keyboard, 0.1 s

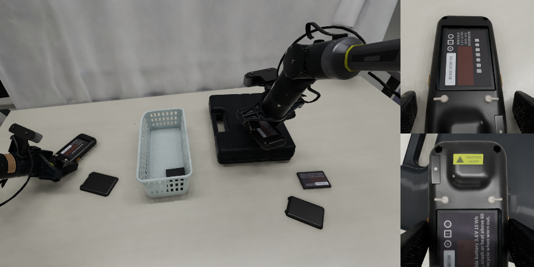R 156 399 455, -13 94 31, 93 1 37, 69. L -384 497 418, 32 67 67, 90 0 -43, 89. Camera 516, 0 69 73, 100 0 0

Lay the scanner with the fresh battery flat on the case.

R> d5 f3 w9 e2 x11
